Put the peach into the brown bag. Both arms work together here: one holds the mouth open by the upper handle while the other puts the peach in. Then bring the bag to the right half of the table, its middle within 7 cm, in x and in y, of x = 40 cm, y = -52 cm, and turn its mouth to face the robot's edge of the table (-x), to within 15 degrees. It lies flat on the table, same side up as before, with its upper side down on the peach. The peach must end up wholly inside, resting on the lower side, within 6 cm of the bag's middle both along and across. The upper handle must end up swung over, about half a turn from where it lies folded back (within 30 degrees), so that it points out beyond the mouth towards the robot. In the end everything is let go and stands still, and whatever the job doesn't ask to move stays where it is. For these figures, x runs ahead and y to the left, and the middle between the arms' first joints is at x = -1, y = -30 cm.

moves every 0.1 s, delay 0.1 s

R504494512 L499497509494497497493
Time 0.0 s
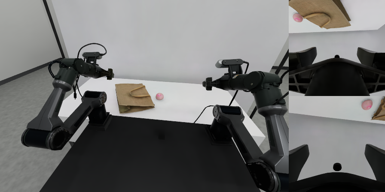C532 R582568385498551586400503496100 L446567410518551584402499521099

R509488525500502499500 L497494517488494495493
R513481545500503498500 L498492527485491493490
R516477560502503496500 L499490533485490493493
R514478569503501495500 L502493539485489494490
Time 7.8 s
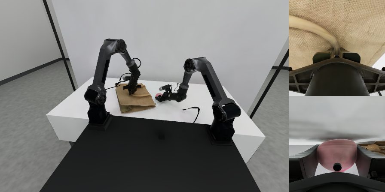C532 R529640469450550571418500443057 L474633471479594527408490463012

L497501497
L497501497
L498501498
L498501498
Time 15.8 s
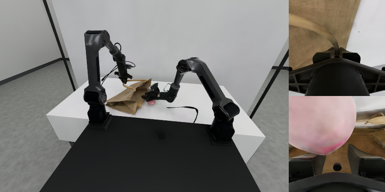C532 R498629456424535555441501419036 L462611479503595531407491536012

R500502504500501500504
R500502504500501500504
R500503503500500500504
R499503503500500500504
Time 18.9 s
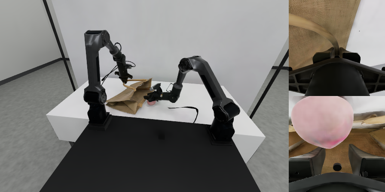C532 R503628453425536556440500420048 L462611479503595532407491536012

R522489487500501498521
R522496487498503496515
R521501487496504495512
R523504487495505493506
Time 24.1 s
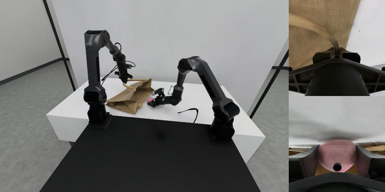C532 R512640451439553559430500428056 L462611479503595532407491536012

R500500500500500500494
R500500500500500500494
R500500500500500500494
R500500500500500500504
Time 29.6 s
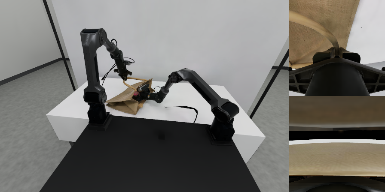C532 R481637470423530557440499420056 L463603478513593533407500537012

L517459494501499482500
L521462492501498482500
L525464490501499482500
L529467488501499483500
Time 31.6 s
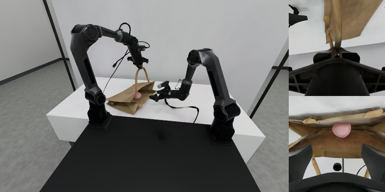C532 R519619447431541560433498425087 L495575463519584550407499538010

R576464478493525494500 L511504497504498512500
R584469480490530493500 L511504497504498512500
R590472481490534493500 L511505497504498513500
R592474479489535493500 L512507496505498514500
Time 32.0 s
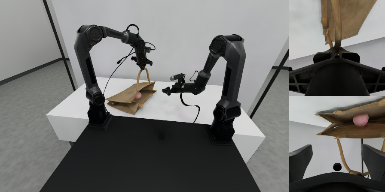C532 R547602440456548576413500451087 L500576461508583555409484537010

R591476475488534493500 L513510495505498514500
R582478470486530495500 L514512495506498514500
R572480465485526497500 L514512495506498515500
R566485461486525500500 L515513494506498515500
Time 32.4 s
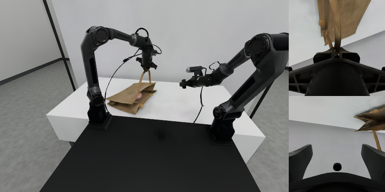C532 R571593435485557581402500482087 L505579458498581559412471537010

R562486461488525502500 L515514494505498514500
R567487462490529503500 L519519491503498511500
R572487463492532503500 L524525489500497507500
R576487461493535501500 L527534486497496502500
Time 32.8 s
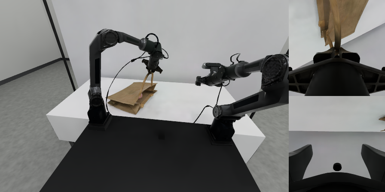C532 R593587423508566575401497513087 L513582455490576564415460535010

R575488459493535500500 L527541485493496500500
R563490453494534502500 L522546486491495497500
R553493448495533504500 L520547487489496494500
R543495445496532504500 L517541490490496493500
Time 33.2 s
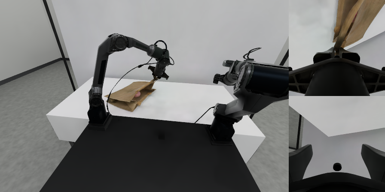C532 R619582409538570560417496556087 L523594450491581557413465535011

R539497445496531503500 L515537492491497492500
R534497450496528502500 L511531495493498494500
R531496454496525502500 L508527497494499495500
R524497462496520502500 L504522498495499497500
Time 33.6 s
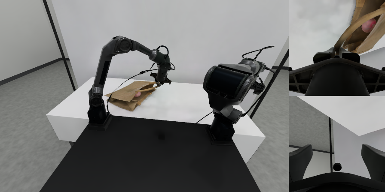C532 R630580395552572545438496579087 L527602448496586551410475535011

R519498468496516501500 L502518499496499498500
R513499477497512501500 L500514500
R509500483497509501500 L499510500
R505501489498505502500 L498509500
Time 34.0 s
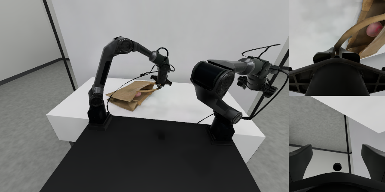C532 R637579386560573533454498589087 L528606447500588548409480536011

R503502493498503502500 L497508500
R501503495 L497508500
R500503497 L497508500
R500503497 L497507500
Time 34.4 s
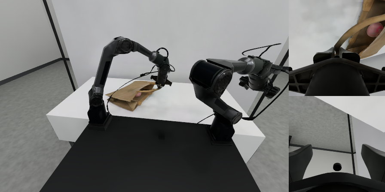C532 R638579384561573531456498590087 L528606447500588548409480536011

R500503498 L497507501
R499503498 L497506501
R499503498 L497506501
R499502498 L498505500
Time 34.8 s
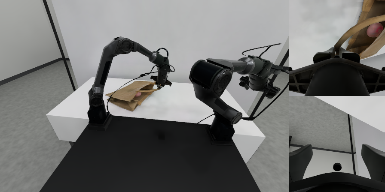C532 R638579384561573531457498590087 L528606447499588548409480536011

R499502498 L498505500
R500503498 L498505500
R500502498 L498505500
R499502498 L498505500
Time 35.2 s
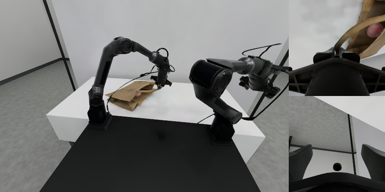C532 R638579384560573531457497590087 L528606447499588548409480536011

R499502498 L498505500
R499502498 L498503501
R500502498
R499502498
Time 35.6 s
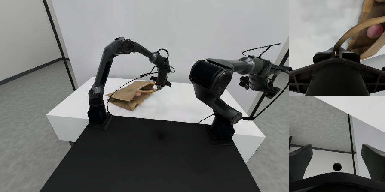C532 R638579384560573531457497590087 L528607447498588547409479536011

R499502498
R499502498
R499502498 L507500492500504500490
R499502498 L514499484500507500490
R499502498 L524498473500512500493
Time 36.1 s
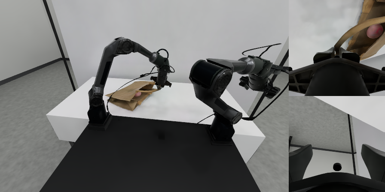C532 R638579384560573531457497590087 L528607447499588547409479536010

R500502498 L532498464500517500495
R500502498 L538497458500521499495
R499502498 L542497455500523499491
R499502498 L543496455500525498491
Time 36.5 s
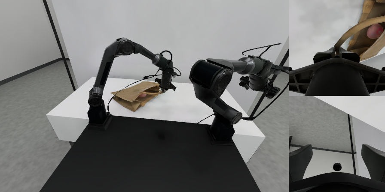C532 R638579384561573531457497590087 L536608436505589546417478551010

R499503498 L543496456500526498491
R499502498 L541496459500526498491
R499502498 L540495461501526499491
R499503498 L538495463501526499491
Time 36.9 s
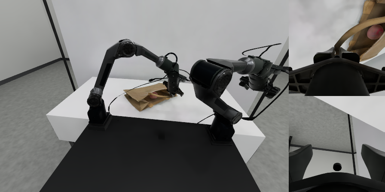C532 R638579384561573531457497590087 L549608421519589541436479574010

R499503498 L537495465500526498491
R499502498 L536495469500527498491
R499502498 L535495472500527498491
R499503498 L532495476501526498491
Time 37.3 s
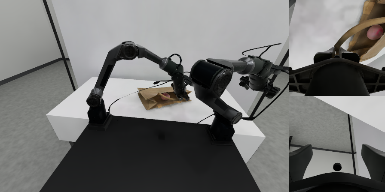C532 R638579384560573531457497590087 L557608413528589535456480587010

R499502498 L531495478501524498492
R499502498 L528495482500522498492
R499503498 L525495485500520498492
R499503498 L521495489500516498492
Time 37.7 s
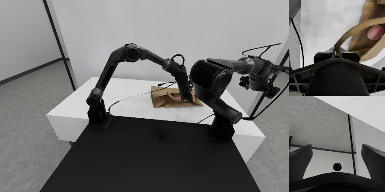C532 R638579384560573531457497590087 L564609408536590526479481596009

R499502498 L518495493501513498492
R499502498 L514495495501509498492
R499502498 L511495497501507498492
R499503498 L509494497500505498492
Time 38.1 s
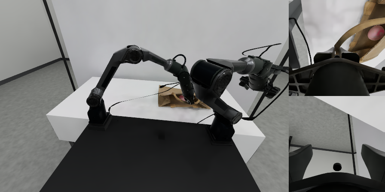C532 R638579384560573531457497590087 L568609406539590521492481598009

R499503498 L507494498500503498492
R499502498 L506494499
R499502498 L505494499
R499502498 L505494499
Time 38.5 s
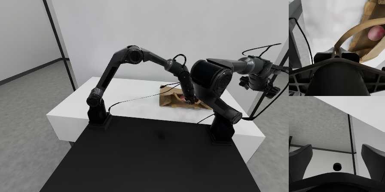C532 R638579384560573531457497590087 L569609405539590520494481598009

R499503498 L505494499
R499502498 L505494499
R499502498 L505494499
R499503498 L504495499
R499502498 L503496499
R499503498 L503497499
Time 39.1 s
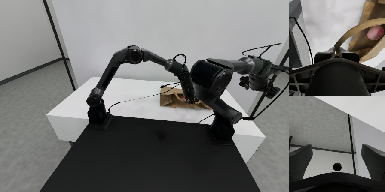C532 R638579384560573531457497590087 L569609405540590520495481598009

R499503498 L503497499
R499502498 L502497499
R499502498 L502497499
R499503498 L502497499
R499502498 L502497499
R499503498 L502497499
R499502498 L502497499
R499502498 L502497499
R499503498 L501498499
R499502498 L501498499
R499502498 L501498499
R499502498 L501498499
R499502498 L501498499
R499503498 L501498499500500499532
R499503498 L501498499500500499532
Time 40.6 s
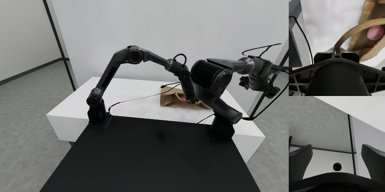C532 R638579384560574531457497590087 L570609405540589520495481598017

R500502498 L501499499500500499522
R500502498
R500502498
R500502499
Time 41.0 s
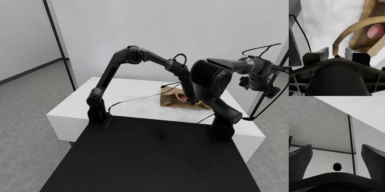C532 R638579384560574531456498590087 L570608405541589519495481598039

R500502499
R500502499 L491484500
R500501499 L483469500
R500501499 L471460506
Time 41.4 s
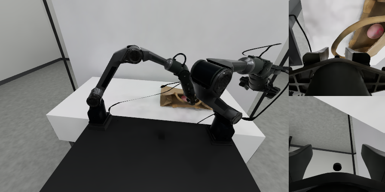C532 R638579384560574531457498590087 L570606405542589519495481598039

R500501499 L461459512
R499502498 L452463519
R499502498 L448467523499499503500
R500502499 L446468525499499503500
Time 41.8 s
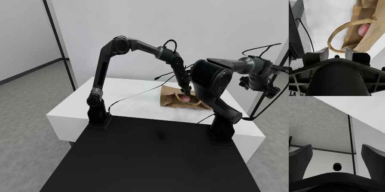C532 R638579384560574531457498590087 L559591408544588519496481598039

L446468524499499503500
L462480515
L479492507
L490502501
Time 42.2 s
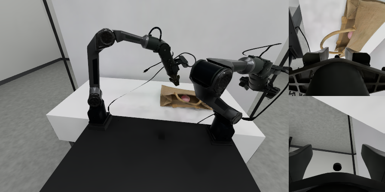C532 R638579384560574530457498590087 L545580415544588520495481598039

L493505500499499503500
L494504500
L495503500
L495503501
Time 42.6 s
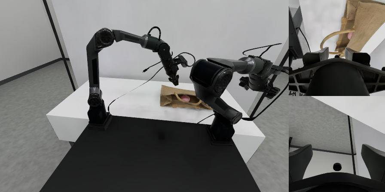C532 R638579384560574530457498590087 L545580415543588519495481598039

L495503501
L495503501
L495503500
L495503501
L496503501
L496502501
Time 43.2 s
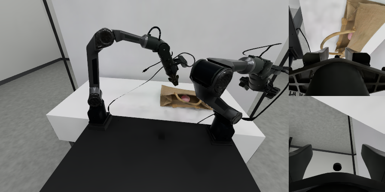C532 R638580384559575530457498590087 L544580415543588519495481598039

L496502501
L496502501
L496502501
L496502501
L497502501
L498501501
hold
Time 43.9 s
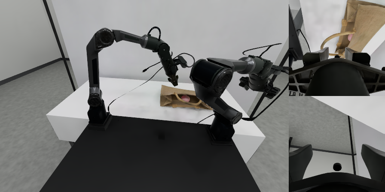C532 R638580384559575530457498590087 L544581415541589519495481598039

hold
hold
hold
hold
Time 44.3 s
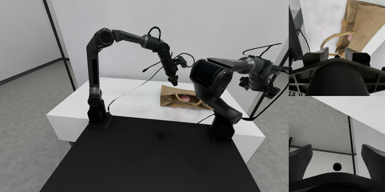C532 R638580384559575530457498590087 L543581415541589519495481598039

hold
hold
hold
hold
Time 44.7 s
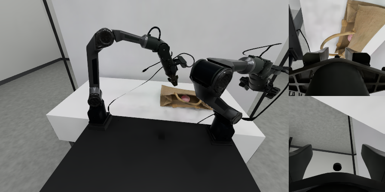C532 R638580384559575530457498590087 L543581415541589519495481598039

hold
hold
hold
hold
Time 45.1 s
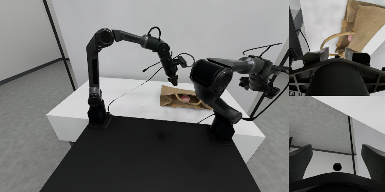C532 R638580384559575530457498590087 L543581415541589519495481598039

done
